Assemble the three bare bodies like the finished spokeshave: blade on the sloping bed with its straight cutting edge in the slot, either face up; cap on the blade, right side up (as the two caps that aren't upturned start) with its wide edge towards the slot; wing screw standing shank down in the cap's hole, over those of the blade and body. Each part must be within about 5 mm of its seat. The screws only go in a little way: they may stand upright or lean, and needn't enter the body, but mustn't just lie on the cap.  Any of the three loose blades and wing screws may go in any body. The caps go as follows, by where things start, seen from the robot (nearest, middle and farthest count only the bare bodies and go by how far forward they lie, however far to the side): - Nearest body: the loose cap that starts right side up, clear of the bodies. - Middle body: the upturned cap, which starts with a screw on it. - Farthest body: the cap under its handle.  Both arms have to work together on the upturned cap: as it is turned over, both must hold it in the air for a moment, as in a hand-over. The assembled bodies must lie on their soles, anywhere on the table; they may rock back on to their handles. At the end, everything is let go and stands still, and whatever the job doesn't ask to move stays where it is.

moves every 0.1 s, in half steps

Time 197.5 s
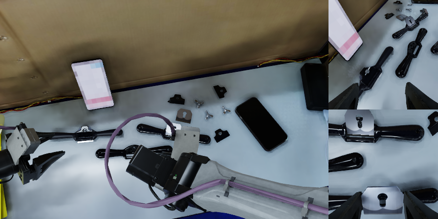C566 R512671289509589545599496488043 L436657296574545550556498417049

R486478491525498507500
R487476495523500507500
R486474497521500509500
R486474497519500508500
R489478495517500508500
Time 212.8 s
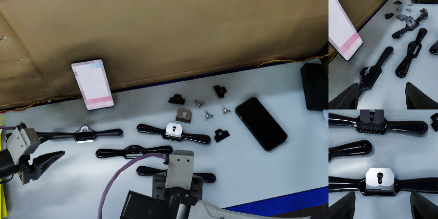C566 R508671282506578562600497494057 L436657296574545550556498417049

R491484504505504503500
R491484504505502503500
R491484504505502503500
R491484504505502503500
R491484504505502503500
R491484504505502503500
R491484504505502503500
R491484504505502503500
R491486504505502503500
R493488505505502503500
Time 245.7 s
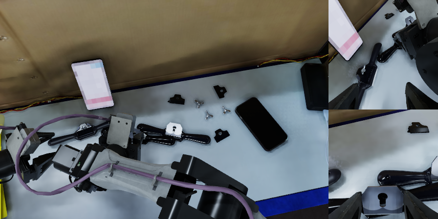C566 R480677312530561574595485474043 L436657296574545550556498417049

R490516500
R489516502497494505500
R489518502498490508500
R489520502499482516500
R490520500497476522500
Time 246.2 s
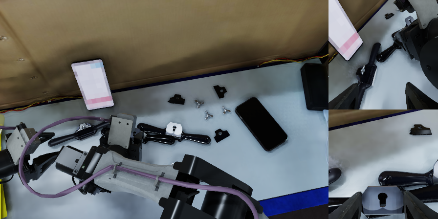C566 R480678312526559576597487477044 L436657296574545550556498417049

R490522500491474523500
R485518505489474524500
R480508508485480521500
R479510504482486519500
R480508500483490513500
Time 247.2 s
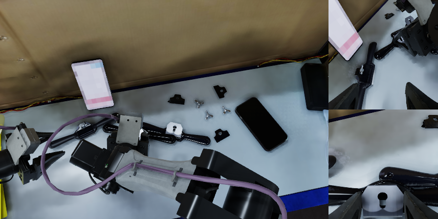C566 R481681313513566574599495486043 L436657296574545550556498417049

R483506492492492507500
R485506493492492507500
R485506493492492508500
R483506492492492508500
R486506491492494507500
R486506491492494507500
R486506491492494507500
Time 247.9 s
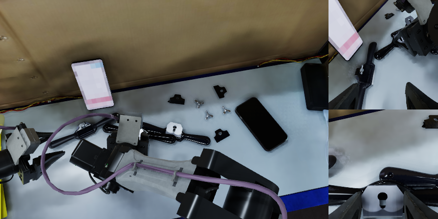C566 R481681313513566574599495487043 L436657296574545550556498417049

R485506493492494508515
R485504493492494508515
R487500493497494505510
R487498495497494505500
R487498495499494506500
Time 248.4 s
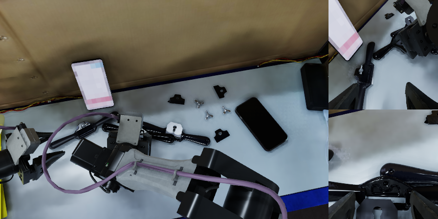C566 R481682313512568572599496487057 L436657296574545550556498417049

R487498495499494506500
R487494493499494506500
R488490491497494505500
R488476487497494505500
R485462484497494505500
R484442472488494508500
R482420461482494508500
R481410467483496511500
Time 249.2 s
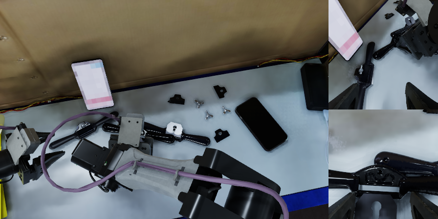C566 R482682309514575564599491489057 L436657296574545550556498417049

R473402476492498517500
R470410487500498518500
R473424492504498517500
R472434498509498516500
R469434501510498519500
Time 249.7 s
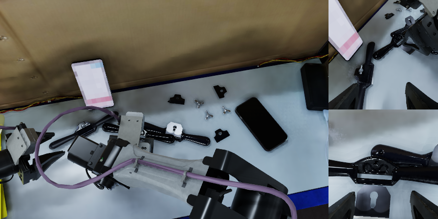C566 R483679306515580558599489490057 L436657296574545550556498417049

R466432505512498519500
R466432505514498519500
R466430507514498519500
R466430507514498519500
R466430507514498519500
R466430507514498519500
R466430507514498519500
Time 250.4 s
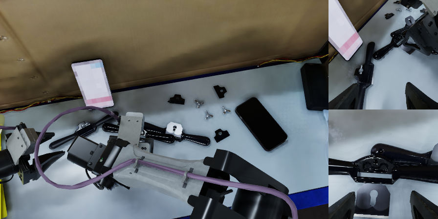C566 R482678306514580558599490490057 L436657296574545550556498417049

R468434507514500519500
R476448509513500515500
R488472510508502508500
R496492509505502503500
R498496508
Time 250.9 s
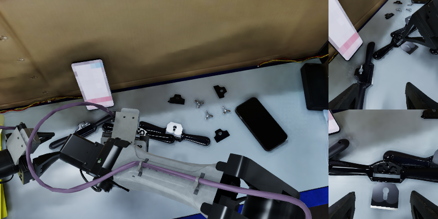C566 R479671306508579561600497490057 L436657296574545550556498417049

R500496508
R500496508
R500496508
R500496508
R500496508
R500496508
R501498506
R501498504
hold
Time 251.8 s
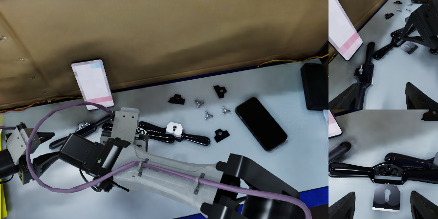C566 R478671306507578562600498490057 L436657296574545550556498417049

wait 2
R502502500496500499500
R502502498492502500500
R503504497479502502500
R503508497466504505500
R507516495454506506500
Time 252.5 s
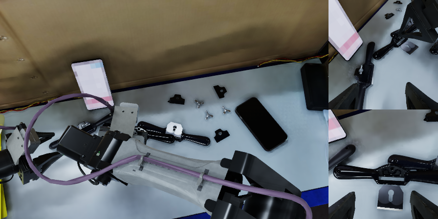C566 R477668308505581558599502488057 L436657296574545550556498417049

R511526488446506505500
R513538478440506503500
R515552470436504501500
R518560465433504498500
R516556463431502497500
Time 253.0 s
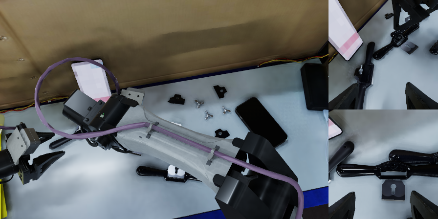C566 R477667310501593537598506483057 L436657296574545550556498417049

R514550462433502500500
R515546460434502500500
R517544459443498498500
R515542458454496496500
R513538460464494494500
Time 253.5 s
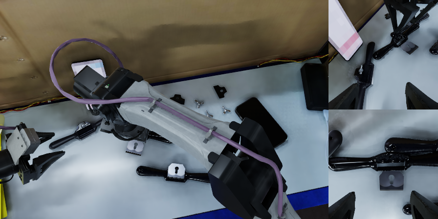C566 R478669309498599511597505476057 L436657296574545550556498417049

R510534465473494494500
R508532471479496495500
R509534475483496494500
R509534479483496494500
R509534479485496495500
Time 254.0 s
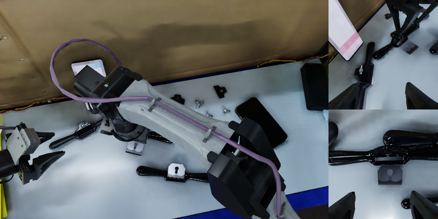C566 R478670307497600506597504477057 L436657296574545550556498417049

R509534479485496495500
R508534481485496495500
R508534481485496495500
R508534481485496495500
R508534481485496495500
R508534481485496495500
R510530484487496495500
R508520490491498496500
R506508493
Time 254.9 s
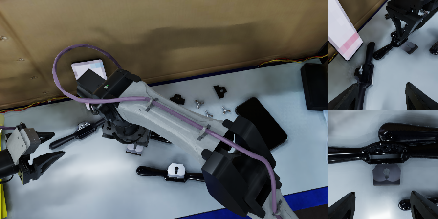C566 R479673305499600500598501478057 L436657296574545550556498417049

R503504495
R503504495
R503504497
R503504497
R505504497
R503504497
R503504497
R503504497
R505504497
R505504497
R505510497
R505516497
R505518497
R505522497
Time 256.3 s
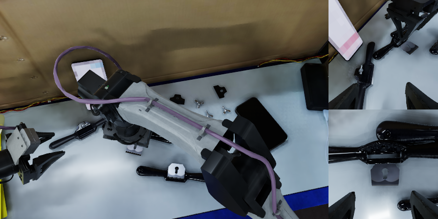C566 R479674305500600499598500478057 L436657296574545550556498417049

R502524498
R502526498
R502526500
R502526500
R502526500
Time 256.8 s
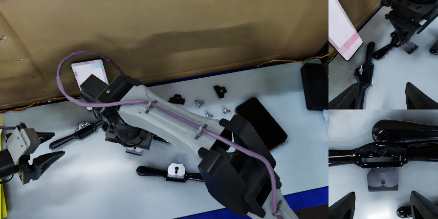C566 R480678304500600499598500478057 L436657296574545550556498417049

R502526502
R500520502
R500520502
R500522502
R502528500
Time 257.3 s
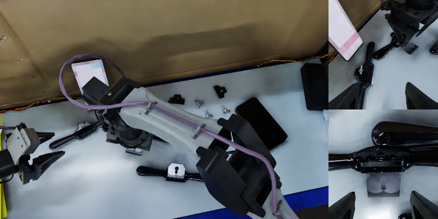C566 R480680305500600499598500478057 L436657296574545550556498417049

R502530500
R502526498
R502526498
R502526498
R502528500
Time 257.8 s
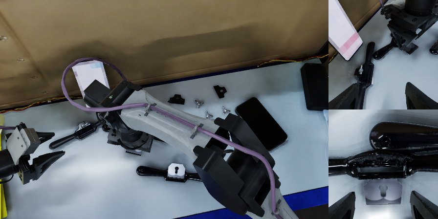C566 R480684305499600499598500478057 L436657296574545550556498417049

R502528500
R500528500
R502524498
R502520498
R502516498
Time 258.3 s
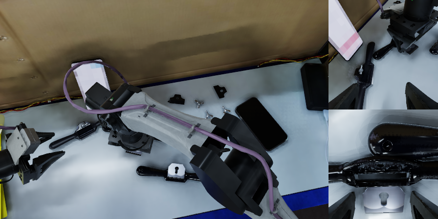C566 R480686305499600499598500478057 L436657296574545550556498417049

R502514498
R500500500
hold
hold
hold
R500502500
R502504500
R502508500
R502512500
R502514498
R502516500
R502516500
R502516500
R502516500
R502516498
R502514498
R500500500
R500500500
R498498502
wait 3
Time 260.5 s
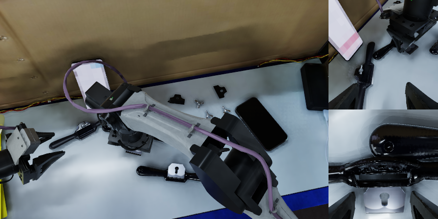C566 R480686305499600499598500478057 L436657296574545550556498417049

hold
R500498500502500500495
R500498500502500500495
R500498498500500500491
R502498498500500500491
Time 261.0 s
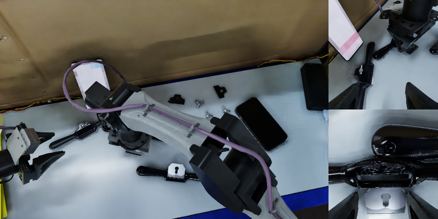C566 R480686305499600499598501478048 L436657296574545550556498417049

R502498498500500500491
R502498498500500500491
R502498498500500500491
R502498498500500500495
R502498498500500500495
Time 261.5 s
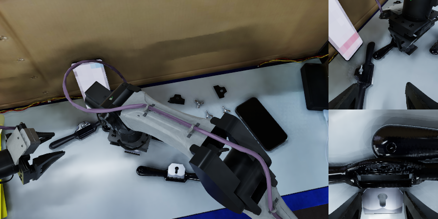C566 R480686305499600499598501478043 L436657296574545550556498417049

R502498498500500500495
R502498498500500500506
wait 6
R501498494
R502496492
R500476490
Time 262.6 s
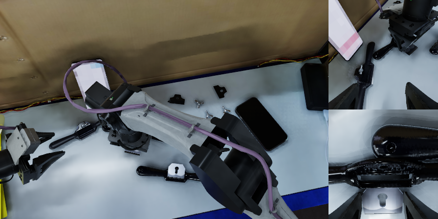C566 R480686305499600499598501478043 L436657296574545550556498417049

R501458488
R503430488
R506404491502500500500
R527394498516496501500
R549392500530492504500
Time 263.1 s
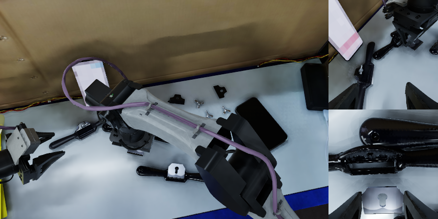C566 R484680303502600498598497479043 L436657296574545550556498417049

R542412503528492504500
R544432514536488506500
R544452524542486505500
R554464514539486500500
R552452524544486503500
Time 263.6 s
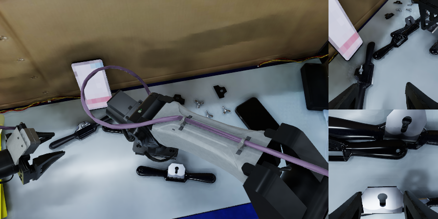C566 R498674299506599512599496486043 L436657296574545550556498417049

R550442535549484509500
R546446533545486508500
R552444536548486506500
R552446536552484507500
R548452533546486506500
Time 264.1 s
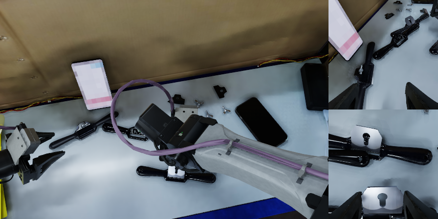C566 R513671299504595532600497495043 L436657296574545550556498417049

R552448534548486504500 L505502503499504504500
R551444538552486507500 L511504506498506508500
R540450533544488505500 L509504506498506508500
R523450534538492506500 L520508512496514520500
R506452538535492508500 L527512518494520529500
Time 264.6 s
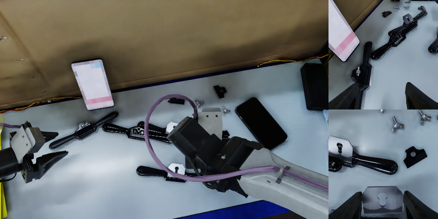C566 R525667300501587549600497503043 L439658297575548546553498415049

R502462529527494506500 L535516526493528540500
R499464524521498505500 L536514530494530546500
R490464527519500506500 L532512532495530550495
R489466522515500507500 L528512531495530552495
R489468520515502507500 L526514532495530552495
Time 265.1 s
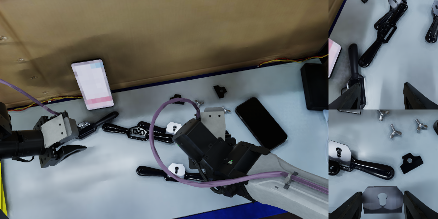C566 R526667301500585553600496505043 L450662302569567526532504405045

R490468518513502507500 L523514534495530552500
R490468518513502507500 L524516532495530552500
R490468518513502507500 L524520530493528552500
R490468518513502507500 L525524526491528551495
R490468518513502507500 L525530524489528551495
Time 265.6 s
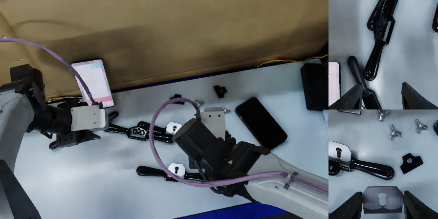C566 R526667301500585553600496505043 L459664308551585512508509401040

R490470518513502507500 L524534522487526548495
R490470516513502507500 L519532518486522544500
R491476514509502506500 L510528512488516536500
R492482510507500504500 L504522511489514532500
R492484510505500503500 L500518508492510529500
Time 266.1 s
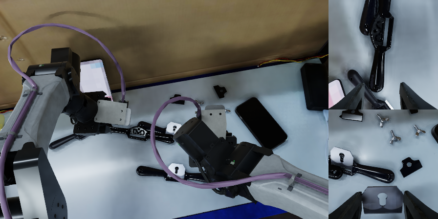C566 R526665302500583555600497504043 L466668312532595501491505401037

R492484510505500503500 L502516509493510525500
R492484508505500505500 L503516507493510523500
R492484508505500505500 L503514507493508521500
R492484508505500505500 L502516509494508519500
R492484508505500505500 L505514507494508519500
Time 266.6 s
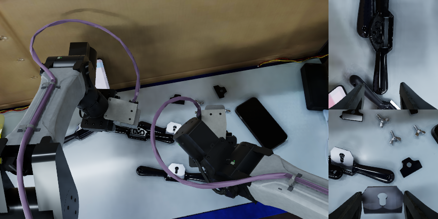C566 R526665302500583555600497505043 L468669313523597497484501401037

R492486508505500505500 L501512506497506516500
R492486508505500503500 L497510503497504512500
R494490507 L493508503496500509500
R495492505 L491508502496500507500
R495492505 L493508503499500506500
